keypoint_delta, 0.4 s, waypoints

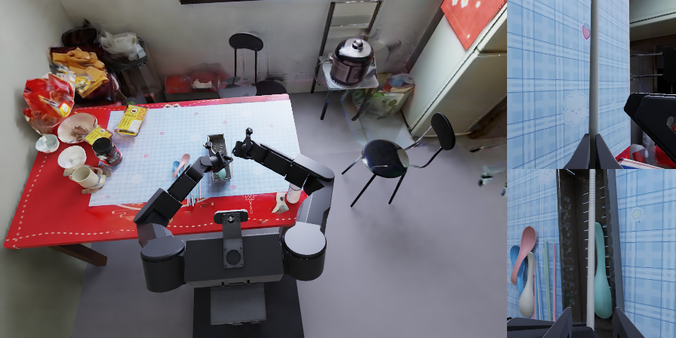R -96 1110 737, -56 73 38, 81 58 7, 27. L -123 1135 711, 71 51 48, 57 -82 3, 3. Camera 1259, -1 87 50, 100 1 0

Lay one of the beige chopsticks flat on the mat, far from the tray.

R480526511503503500504502499 L501501500498503499504496499
